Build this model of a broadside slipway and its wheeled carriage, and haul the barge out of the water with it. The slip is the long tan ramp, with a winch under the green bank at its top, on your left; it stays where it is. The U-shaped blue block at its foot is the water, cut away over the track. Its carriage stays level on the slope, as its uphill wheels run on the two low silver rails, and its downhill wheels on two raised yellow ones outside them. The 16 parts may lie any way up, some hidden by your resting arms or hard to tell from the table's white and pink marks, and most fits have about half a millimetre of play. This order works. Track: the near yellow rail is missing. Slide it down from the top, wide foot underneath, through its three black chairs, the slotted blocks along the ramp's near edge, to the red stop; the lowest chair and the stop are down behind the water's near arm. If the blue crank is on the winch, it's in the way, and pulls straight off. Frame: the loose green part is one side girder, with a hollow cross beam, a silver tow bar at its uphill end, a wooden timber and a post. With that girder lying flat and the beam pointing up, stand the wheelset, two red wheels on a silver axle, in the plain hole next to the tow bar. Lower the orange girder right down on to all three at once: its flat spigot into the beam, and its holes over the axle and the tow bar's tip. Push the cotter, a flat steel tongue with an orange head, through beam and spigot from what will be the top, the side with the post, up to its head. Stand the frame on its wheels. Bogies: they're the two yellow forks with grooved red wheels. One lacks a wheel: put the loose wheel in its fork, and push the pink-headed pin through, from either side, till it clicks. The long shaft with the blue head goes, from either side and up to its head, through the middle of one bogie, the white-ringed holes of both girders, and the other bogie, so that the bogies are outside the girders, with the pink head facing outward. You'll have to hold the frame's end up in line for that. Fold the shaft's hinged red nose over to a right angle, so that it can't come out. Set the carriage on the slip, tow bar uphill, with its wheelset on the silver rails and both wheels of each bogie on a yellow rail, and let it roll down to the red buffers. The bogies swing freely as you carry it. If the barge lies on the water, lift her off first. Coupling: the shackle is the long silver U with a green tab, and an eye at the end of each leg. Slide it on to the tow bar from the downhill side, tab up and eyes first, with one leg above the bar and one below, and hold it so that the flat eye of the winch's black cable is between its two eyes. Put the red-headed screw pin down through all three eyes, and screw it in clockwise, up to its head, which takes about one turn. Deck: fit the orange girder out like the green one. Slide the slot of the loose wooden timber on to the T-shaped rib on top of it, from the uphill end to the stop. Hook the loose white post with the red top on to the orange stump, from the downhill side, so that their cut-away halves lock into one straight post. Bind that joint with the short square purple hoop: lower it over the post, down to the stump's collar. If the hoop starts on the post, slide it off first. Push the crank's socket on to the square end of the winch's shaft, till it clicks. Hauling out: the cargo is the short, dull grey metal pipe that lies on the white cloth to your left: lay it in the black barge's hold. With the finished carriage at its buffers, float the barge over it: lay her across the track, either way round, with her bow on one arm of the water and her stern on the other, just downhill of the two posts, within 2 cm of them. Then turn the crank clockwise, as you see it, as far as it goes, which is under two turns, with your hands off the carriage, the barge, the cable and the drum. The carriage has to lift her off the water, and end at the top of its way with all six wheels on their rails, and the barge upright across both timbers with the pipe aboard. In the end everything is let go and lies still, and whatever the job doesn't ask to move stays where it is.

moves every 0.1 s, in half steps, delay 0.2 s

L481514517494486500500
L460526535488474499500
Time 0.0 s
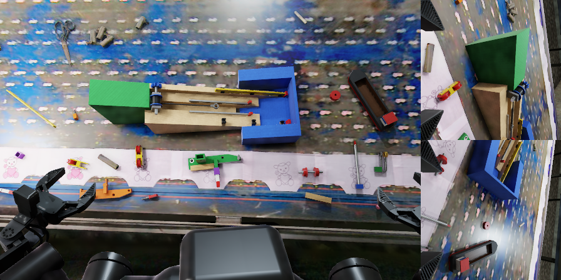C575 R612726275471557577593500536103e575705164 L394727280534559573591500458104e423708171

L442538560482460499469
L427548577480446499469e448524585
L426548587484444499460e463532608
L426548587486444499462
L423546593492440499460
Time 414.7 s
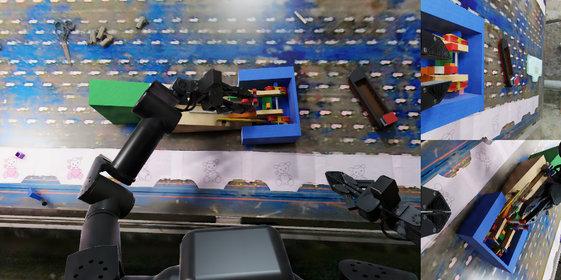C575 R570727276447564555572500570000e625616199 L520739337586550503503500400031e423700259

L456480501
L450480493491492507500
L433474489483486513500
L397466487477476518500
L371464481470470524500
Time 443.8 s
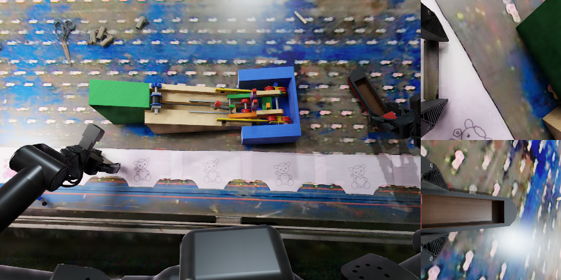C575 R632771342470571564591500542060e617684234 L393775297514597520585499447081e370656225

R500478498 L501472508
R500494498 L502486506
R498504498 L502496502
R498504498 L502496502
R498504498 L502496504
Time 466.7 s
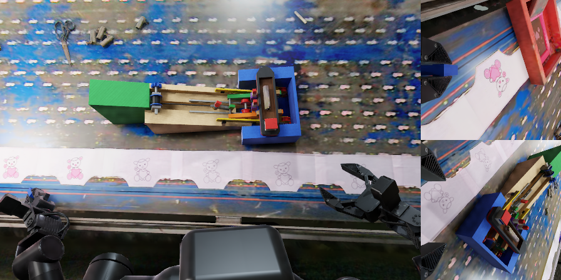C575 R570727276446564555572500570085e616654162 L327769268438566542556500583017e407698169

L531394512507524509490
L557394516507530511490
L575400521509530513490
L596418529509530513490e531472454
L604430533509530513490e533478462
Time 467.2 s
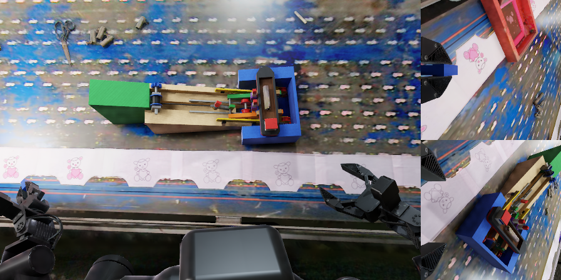C575 R570727276446564555572500570085e616654162 L338745274444558558571499570017e408691160

L614446540511530513490
L619456542513530513490
L627470543511530511490
L629476545511530513490
L631484547513528513490
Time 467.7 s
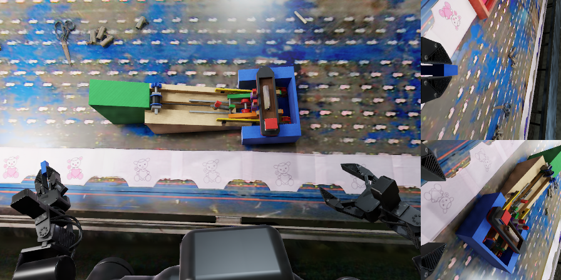C575 R570727276446564555572500570085e616654162 L366730285455544577587503549017e413687153

L633492549513528513490
L635498549515528513490
L637498553515528515490
L635510551515528515490e490536533
L633510553517526515490
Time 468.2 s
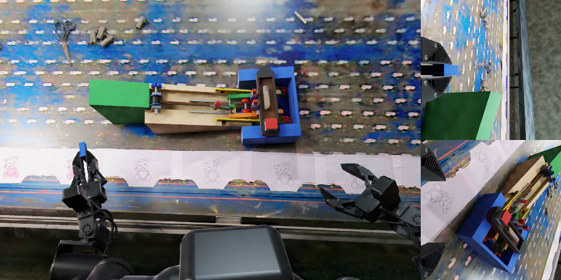C575 R570727276446564555572500570085e616654162 L398726297470528591595513527017e415690155

L631522551517524515490
L633522553517526515490
L625534551517524515490
L615540550519522515490e530564564
L586540538515516513490e531550552
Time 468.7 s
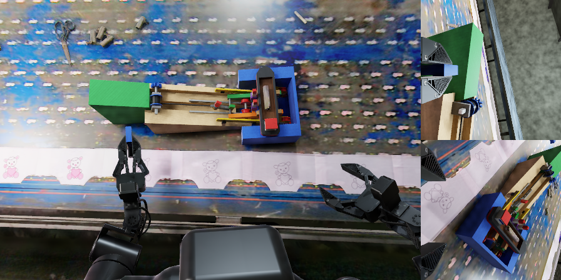C575 R570727276446564555572500570085e616654162 L430731309488509599596526509017e415701166

L558532526510510507490
L527516514506504504490
L510504505
hold
hold
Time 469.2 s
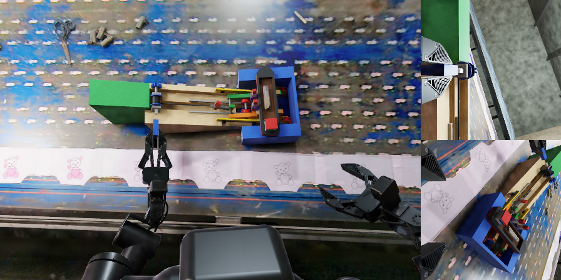C575 R570727276446564555572500570085e616654162 L443737315496501600595532504017e419709175

hold
L503500516500500498490
L504500532
L502500526
L501500510
L502504502
L502504500
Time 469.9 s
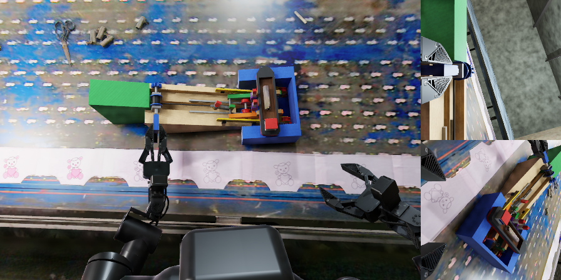C575 R570727276446564555572500570085e616654162 L443736319496500600595531504017e419711178

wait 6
L500504500
L498504500
hold
hold
hold
hold
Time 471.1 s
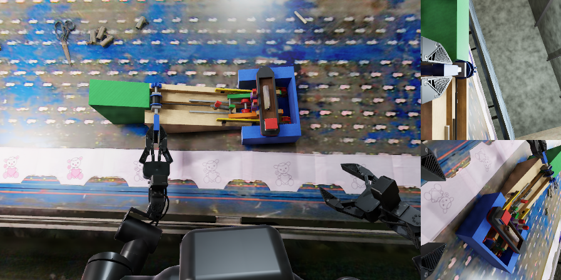C575 R570727276446564555572500570085e616654162 L443737319496501600595531504017e419711178

L500496500
L500494500
L498494500
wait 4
L500500502
L500500506
L499500508
L499500508
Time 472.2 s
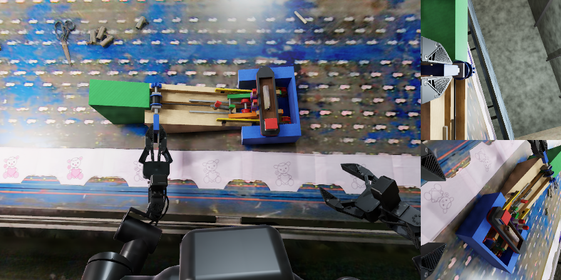C575 R570727276446564555572500570085e616654162 L443737319496501600595531504017e419711178

L499502508
L499500510
L499500510
L499500508
L499500508e491502509
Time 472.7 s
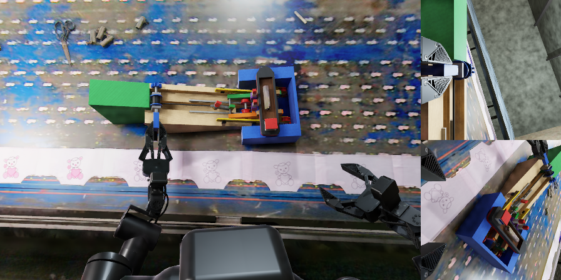C575 R570727276446564555572500570085e616654162 L443737321496501600595531503017e419712179

L499500510e491502511
L499498510
L499498508
L499498508
L499500510
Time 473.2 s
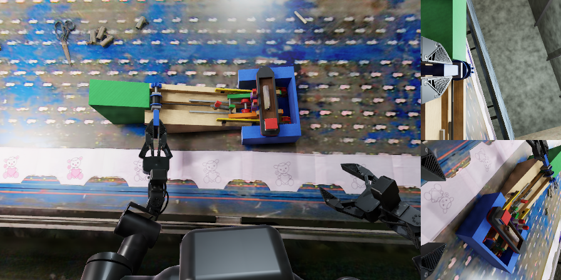C575 R570727276446564555572500570085e616654162 L443737323496501600595531503017e418712181

L499500510
L499500510
L500500506
L500500500
hold
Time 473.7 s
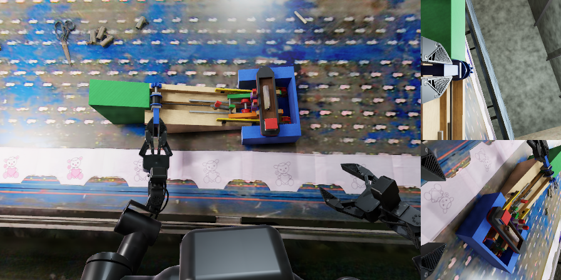C575 R570727276446564555572500570085e616654162 L443737324496501600595531503017e418712182

hold
hold
L500500500500500500530
L500500500500500500530
L500500500500500500524
L500500500500500500509
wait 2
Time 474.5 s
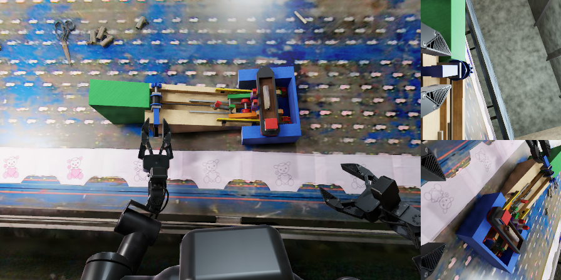C575 R570727276446564555572500570085e616654162 L443737324496501600595531503044e418712181

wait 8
L500500466
L503500432
L504506412
L504508408
L501506428
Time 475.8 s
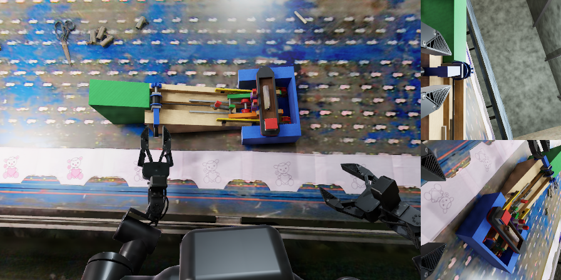C575 R570727276446564555572500570085e616654162 L443736314496500600595531504044e417709176

L500506446
L498506476490500493500e508482470
L496510494481498487500e510486477
L490508505472494476500
L489510507466496472500
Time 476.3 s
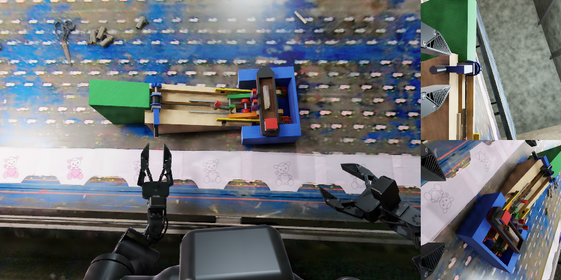C575 R570727276446564555572500570085e616654162 L443738304496508600596527502044e417702166

L489506507466494472500
L489506509466490472500
L493498510473492478500
L493490512485494485500
L493492508494496494500
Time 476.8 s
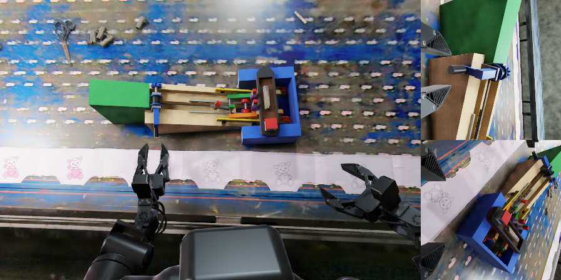C575 R570727276446564555572500570085e616654162 L441743305497540591600503503044e418702164

L496494506e494502506
Le492498503
hold
hold
hold
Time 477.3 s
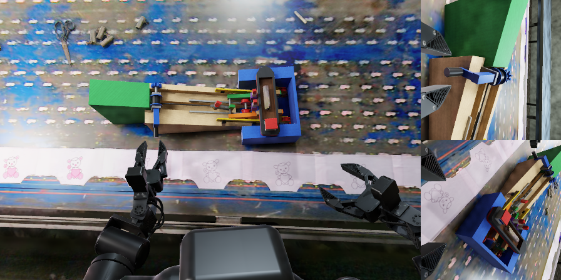C575 R570727276446564555572500570085e616654162 L440742306496543590600500504044e419704167

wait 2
L502512524
L505524546
L502522552
L501516546
L502508526
L503502510e493504512
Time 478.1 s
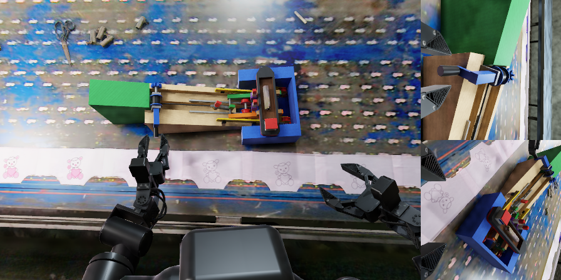C575 R570727276446564555572500570085e616654162 L440747314496543590600500504044e419708173

L504500502500500498465e492498503
L500500500500502500465
L500500500500502500473
L500500500500500500490
L500500500500500500493
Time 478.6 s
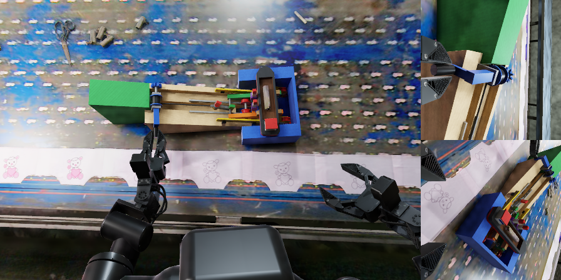C575 R570727276446564555572500570085e616654162 L441747316496543590600500504017e419709176

L500500500500500500494
L500500500500500500494
hold
hold
hold
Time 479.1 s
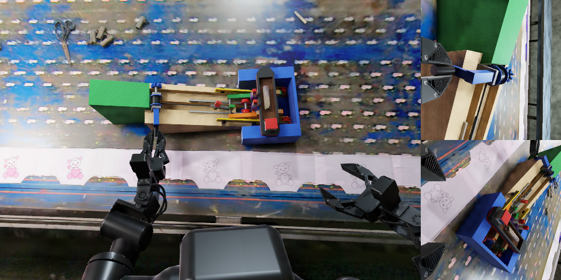C575 R570727276446564555572500570085e616654162 L441747316496543590600500504017e418709175

hold
L488494499
L474488498
L468480498
L468474498
L472468500
L476464500
L484460501
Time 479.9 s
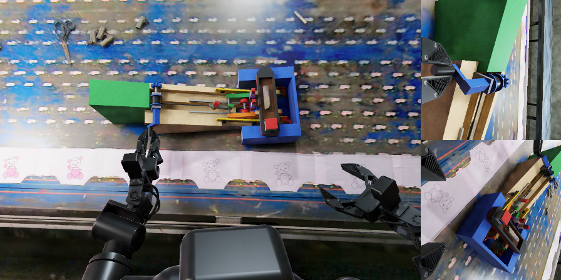C575 R570727276446564555572500570085e616654162 L436743315497543590600499504017e416708175

L490458501
L500458502
L508460503
L516462503
L522464503
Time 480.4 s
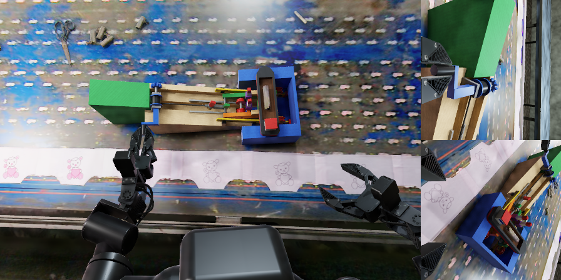C575 R570727276446564555572500570085e616654162 L434735315496543590600500504017e415708175

L530468504
L536470504
L544478505
L548484505
L548496503
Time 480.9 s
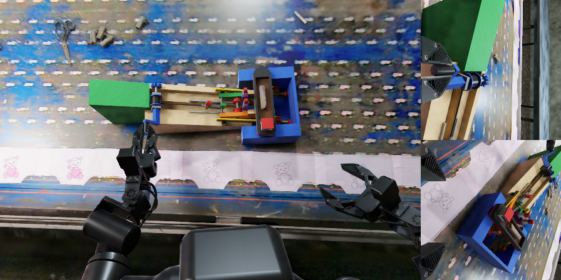C575 R570727276446564555572500570085e616654162 L439728315494543590600501505017e417710178

L548504503
L542514503
L536520502e497504514
L530526502e495502510
L526530502
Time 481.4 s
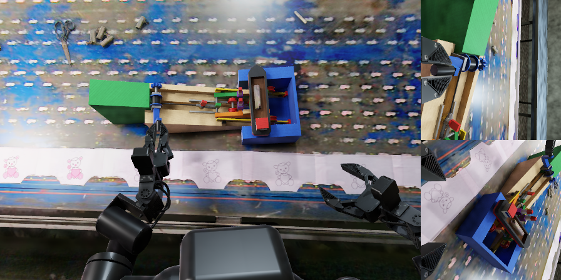C575 R570727276446564555572500570085e616654162 L449729316496542591600500505017e419712180

L516534501
L512536501
L504538500
L500538500
L492536499
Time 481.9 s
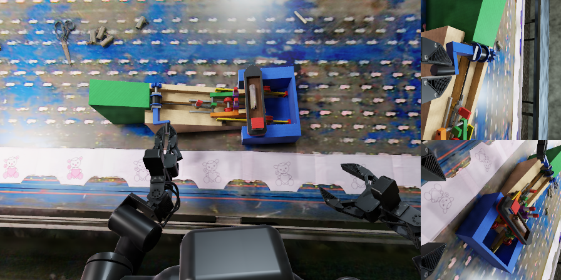C575 R570727276446564555572500570085e616654162 L453737316496542590600500504017e419712181

L486536499
L478534499
L472532498
L464526496
L458522495
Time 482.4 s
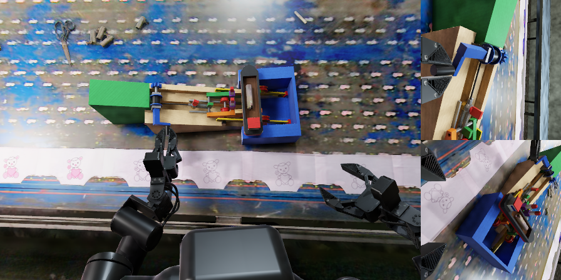C575 R570727276446564555572500570085e616654162 L450744316497542591600499503017e418711179

L456514497
L456508497
L456498497
L454492497
L460482497
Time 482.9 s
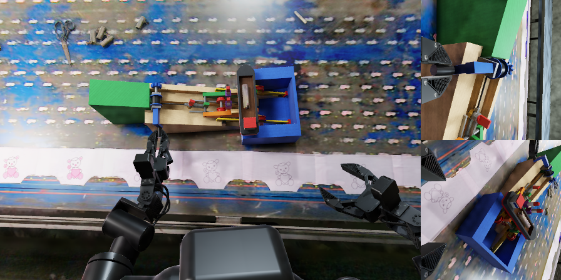C575 R570727276446564555572500570085e616654162 L442747316497543590600499503017e415708177

L464478498
L470472500
L474468500
L482462501
L488460501
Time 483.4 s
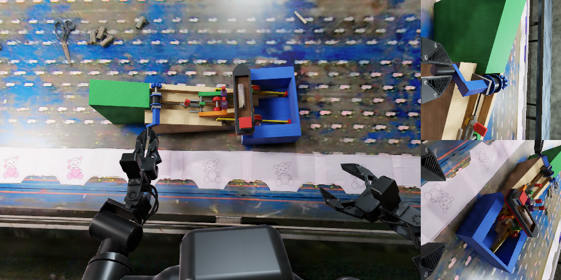C575 R570727276446564555572500570085e616654162 L435742315497543590600499504017e412706176

L498458502
L504458502e508506503
L512460503e512510505
L520462503
L528466504
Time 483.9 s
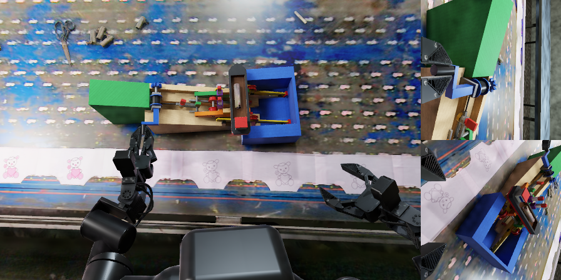C575 R570727276446564555572500570085e616654162 L434734315496543590600501504017e411706176

L534470504
L540476503
L546482503
L546492503
L544500503
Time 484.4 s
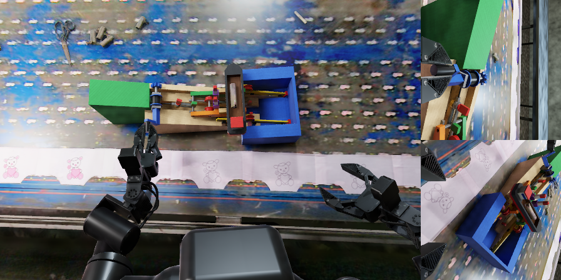C575 R570727276446564555572500570085e616654162 L441728316495543590600501505017e414709179

L540510503
L538516503
L532524502
L528528502
L520532501
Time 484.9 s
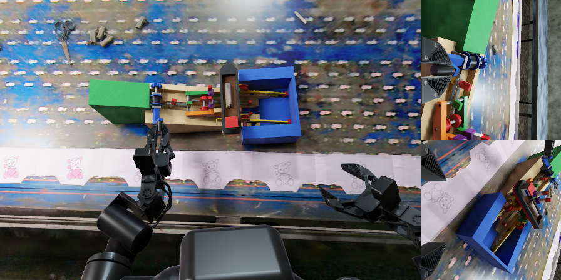C575 R570727276446564555572500570085e616654162 L450730316496542590600500504017e417711181

L516534501
L508522501
L504510500
hold
hold
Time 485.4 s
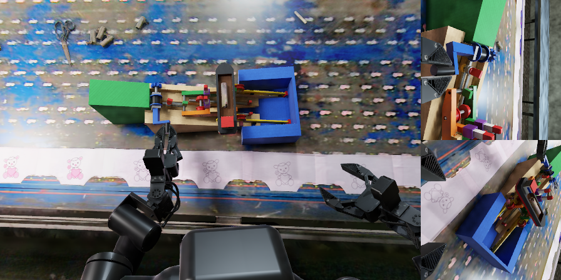C575 R570727276446564555572500570085e616654162 L453736316496543590600500504017e418712181

hold
L502504500
L502506500
L502506500
L502506500
L502508500
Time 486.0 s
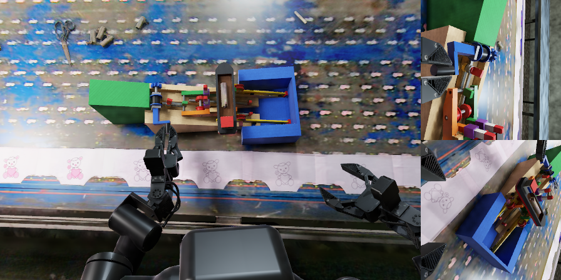C575 R570727276446564555572500570085e616654162 L453736316496543590600500504017e418712181

L502508500
L500510500
L500510500
L500500500
L500500500
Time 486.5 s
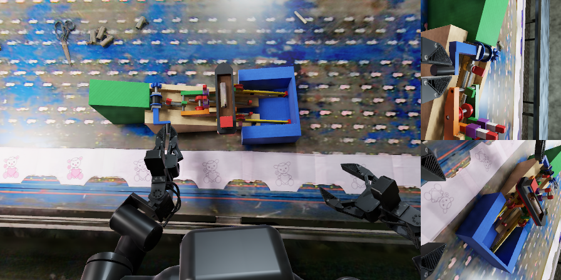C575 R570727276446564555572500570085e616654162 L453738316496542590600500504017e418712181

hold
hold
L500502500
L500506500
L500508500
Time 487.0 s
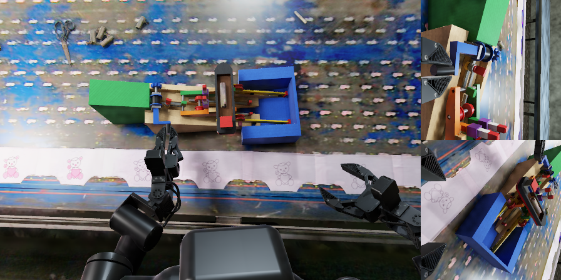C575 R570727276446564555572500570085e616654162 L453738316496543590600500504017e418712181

L498510500
L498508500
L498508500
L498510500
L496510500
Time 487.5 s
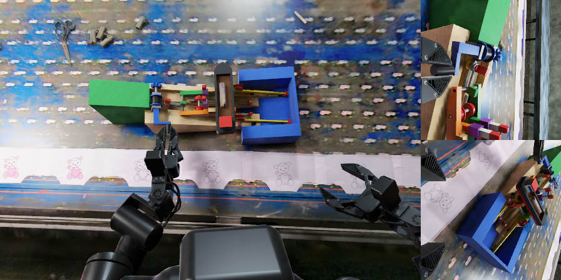C575 R570727276446564555572500570085e616654162 L453739316496542591600499504017e418712181

L500500500
L500500500500500500490
hold
hold
hold
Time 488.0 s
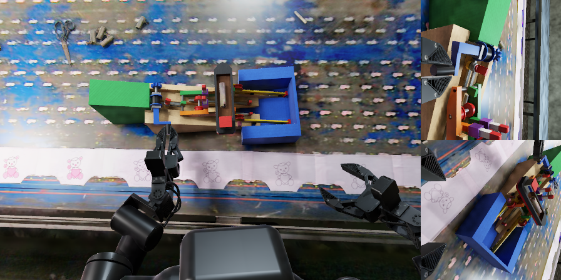C575 R570727276446564555572500570085e616654162 L453739316496542591600499504016e418712181

L500502502
L500502504
L500502506
L500500500
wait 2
L498498498
L498498496
L498498496
L498498498500500500521
L500500498500500500521
L500500498500500500517
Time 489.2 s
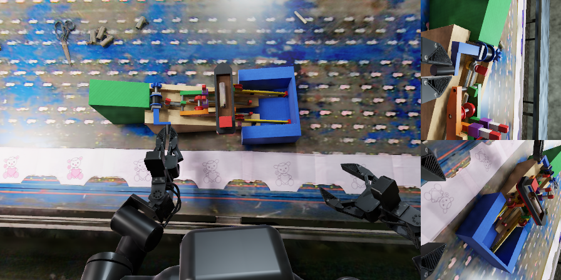C575 R570727276446564555572500570085e616654162 L453739316496542591600499504018e418712180

L500500500500500500507
L500500500
hold
hold
hold
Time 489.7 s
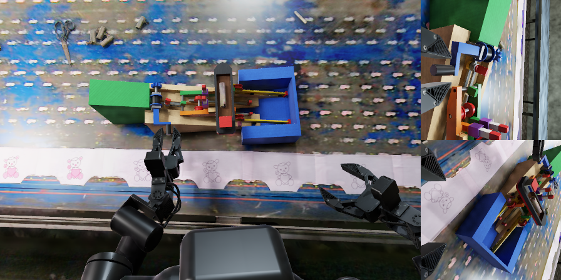C575 R570727276446564555572500570085e616654162 L453739316496542591600499504035e417710178

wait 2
L499490480
L501480460
L501470432
L500466414
L501474424
L500486442
L500494470
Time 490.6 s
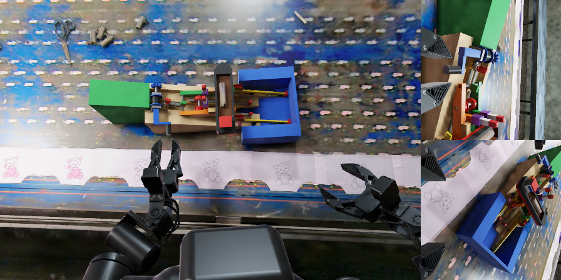C575 R570727276446564555572500570085e616654162 L453732301497541591600499504035e415704169

L501500488
hold
hold
hold
hold
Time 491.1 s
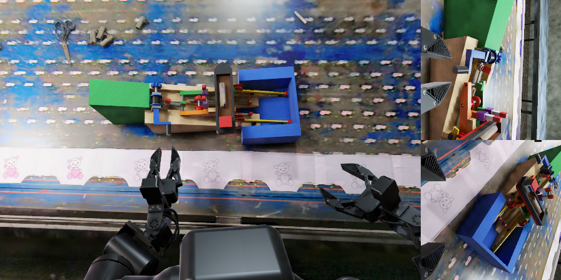C575 R570727276446564555572500570085e616654162 L454731298497542591600499504035e413699165

hold
hold
hold
hold
hold
